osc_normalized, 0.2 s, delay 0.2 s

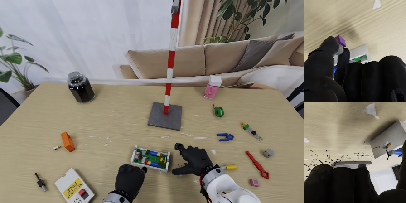R 362 -117 49, 14 71 -69, -98 19 0, 70, tips -15 -99 213, 1 -189 207, -4 -128 129, 4 -129 100, 23 -132 101. L 287 49 40, 1 -25 -97, 100 1 0, 12, tips -7 151 190, 1 160 180, -21 139 96, -6 135 87, 10 128 81. Camera 161 -12 621, 68 1 -74, 0 -100 -1

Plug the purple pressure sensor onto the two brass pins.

[0.020, 0.034, 0.103, 0.059, -0.017, 0.001, -0.43, 0.000, 0.000, 0.000, 0.000, 0.000, 0.000, 0.000, 0.000, 0.000, 0.000, 0.000, 0.000, 0.000, 0.000, 0.000, 0.066, -0.003, 0.093, -0.209, 0.076, -0.017, 1.00, 0.000, 0.000, 0.000, 0.000, 0.000, 0.000, 0.000, 0.000, 0.000, 0.000, 0.000, 0.000, 0.000, 0.000, 0.000]
